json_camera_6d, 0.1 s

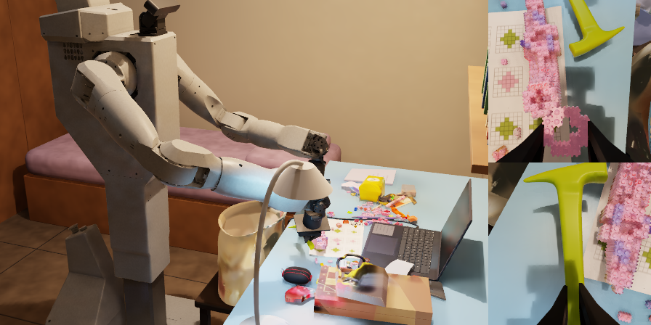R 201 241 1789, -6 67 74, 99 -6 14, 9. L 237 147 1952, -13 97 -20, -97 -9 21, 35. Base. Camera 905, 0 -94 -34
{"right": {"position": [0.201, 0.241, 1.789], "rotation": [-0.133, -0.743, 0.656, 0.989, -0.057, 0.136], "gripper": 0.009}, "left": {"position": [0.237, 0.147, 1.952], "rotation": [-0.185, -0.217, -0.958, -0.974, -0.086, 0.208], "gripper": 0.035}, "base": [0.000, 0.000, 0.000]}

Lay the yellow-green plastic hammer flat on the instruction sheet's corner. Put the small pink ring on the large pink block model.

{"right": {"position": [0.200, 0.244, 1.788], "rotation": [-0.129, -0.743, 0.657, 0.989, -0.051, 0.136], "gripper": 0.003}, "left": {"position": [0.239, 0.146, 1.952], "rotation": [-0.186, -0.216, -0.959, -0.975, -0.081, 0.207], "gripper": 0.030}, "base": [0.000, 0.000, 0.000]}
